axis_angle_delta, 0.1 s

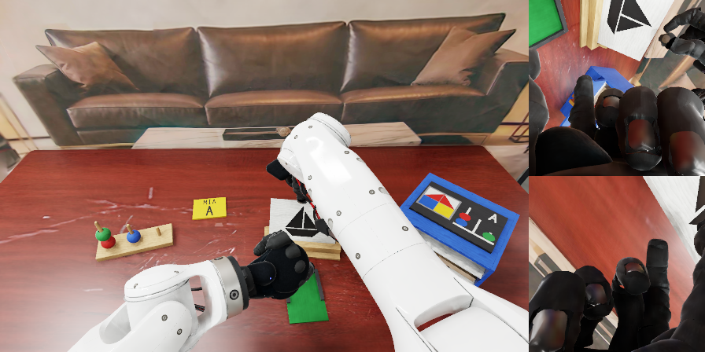R 618 -94 131, -32 -24 -91, -95 7 31, 23, tips -52 -138 167, -25 -166 160, -30 -151 102, -14 -149 95, -3 -130 70. L 437 -51 122, 32 -23 -92, 50 -78 37, 40, tips -33 130 203, -15 171 193, -1 133 118, 2 131 100, 14 126 83. Camera 165 -9 616, 73 1 -68, 1 -100 0

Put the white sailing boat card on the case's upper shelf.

right position: 0.2 0.3 0.1; rotation: 0.64 0.08 -0.77 0.2; gripper: 2.5; ring: 0.0 0.0 0.0
left position: 0.0 0.0 0.0; rotation: 0.23 0.54 0.81 0.1; gripper: 4.0; index: 0.0 0.0 0.0; middle: 0.0 0.0 0.0; little: 0.0 0.0 0.0
